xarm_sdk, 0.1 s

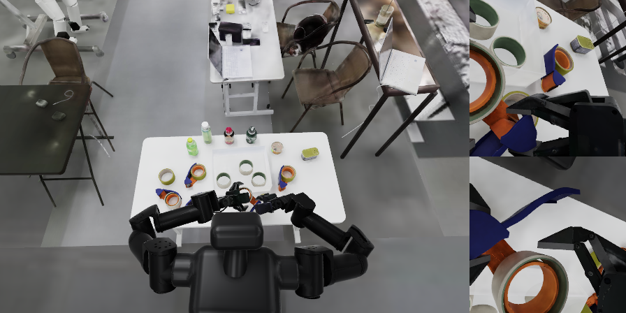R 376 -107 123, 21 54 -82, 87 29 41, 44. L 413 -36 156, 46 -62 -64, -88 -23 -41, 107. Camera -100 -17 1474, 49 3 -87, 3 -100 -2
right.set_servo_cartesian([375.8, -107.3, 122.9, 153.5, -23.9, 119.7])
right.set_gripper_position(347)
left.set_servo_cartesian([413.2, -36.0, 156.5, -146.9, -40.6, -98.4])
left.set_gripper_position(850)

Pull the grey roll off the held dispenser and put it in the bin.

right.set_servo_cartesian([375.8, -107.3, 122.9, 153.6, -23.8, 119.7])
right.set_gripper_position(0)
left.set_servo_cartesian([415.2, -36.8, 153.3, -146.4, -40.5, -98.7])
left.set_gripper_position(530)
